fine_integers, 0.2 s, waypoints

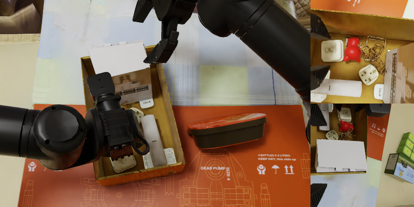R 537 53 225, -16 48 -86, 97 25 -4, 108. L 332 99 93, -1 9 -100, 32 -94 -9, 53. Camera 152 -5 851, 36 3 -93, 2 -100 -3
53654,5298,22528,-16429,-21039,-4057,10780,33185,9877,9283,-30076,-4976,-4,5316

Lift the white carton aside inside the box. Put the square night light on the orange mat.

53346,7247,22050,-16467,-21009,-3986,10780,31811,9350,9206,-30337,-5926,160,5447
